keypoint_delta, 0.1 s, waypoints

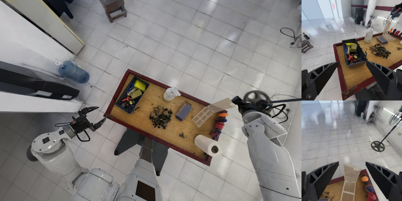R 553 576 76, 45 71 55, 78 0 -63, 76. L -323 609 13, 60 57 56, 69 0 -73, 90. Camera 853, 0 99 15, 100 0 0

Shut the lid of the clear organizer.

R507512509534504469465504523
